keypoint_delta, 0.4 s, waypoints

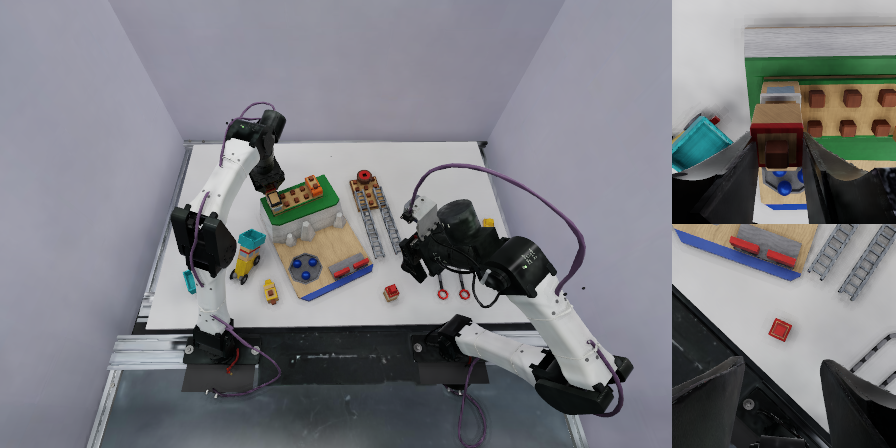R 180 669 318, -49 71 50, 71 0 70, 52. L -182 764 578, -16 93 33, 89 -1 45, 31. Camera 950, 1 86 51, 100 -1 0

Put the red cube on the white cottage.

R500500500500500500500500500 L503521506485506479509503492
